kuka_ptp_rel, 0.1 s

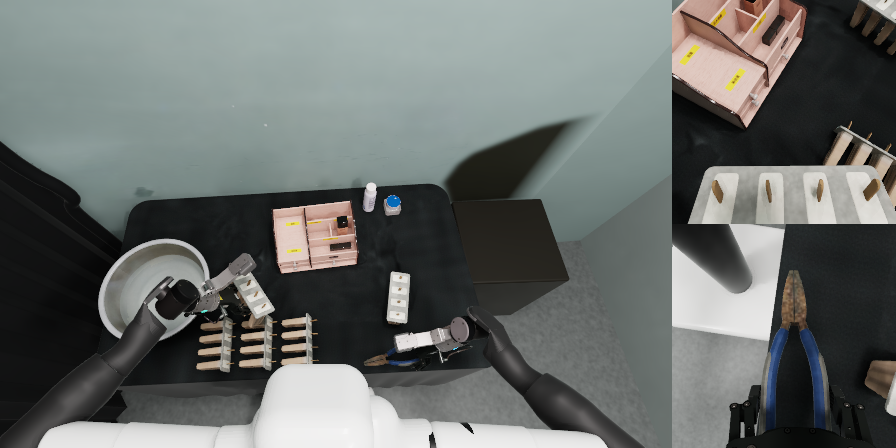R joints 98 96 -126 -124 17 9 58, 220 -243 102, -7 42 -91, 99 16 -1, 65. L joints -89 85 96 -121 -58 49 -32, 362 240 200, 26 -37 -89, -82 -58 0, 62. Camera 54 -21 1227, 47 -1 -88, -2 -100 0

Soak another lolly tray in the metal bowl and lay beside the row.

R: GRIP(54.2)
L: PTP_REL {A1 -0.27, A2 -2.42, A3 -0.37, A4 -1.16, A5 -1.62, A6 2.19, A7 1.60}
L: GRIP(20.9)
